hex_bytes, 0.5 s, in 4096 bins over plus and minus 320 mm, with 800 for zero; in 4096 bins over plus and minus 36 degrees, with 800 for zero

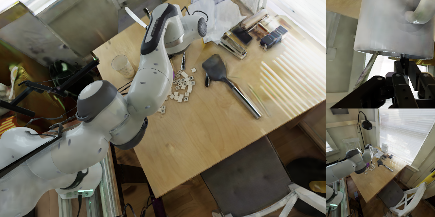R -299 748 708, -77 39 51, -50 12 -85, 15. Camera 868, -27 90 34, 96 29 0

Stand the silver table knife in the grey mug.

8007FC800800800800FFF
